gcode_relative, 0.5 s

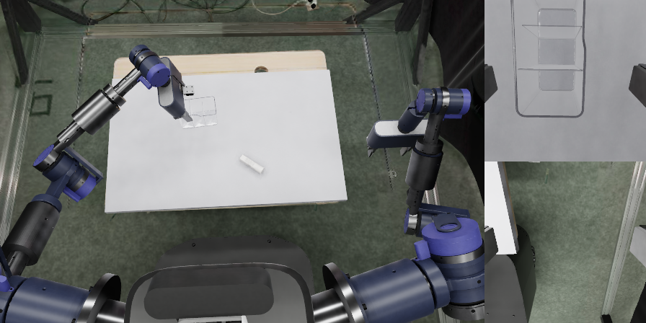R 404 -488 162, -3 -2 -100, -1 -100 2, 90. L 605 114 137, 3 -26 -97, -99 -11 0, 90. Camera -35 -43 1360, 34 -1 -94, -5 -100 -1

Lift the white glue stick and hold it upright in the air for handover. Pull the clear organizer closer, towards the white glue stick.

T1 G91 G1 X-0.1 Y2.7 Z0.1
T2 G91 G1 X4.1 Y-2.3 Z0.9 A-0.2 B-0.5 C-0.8 S89.5
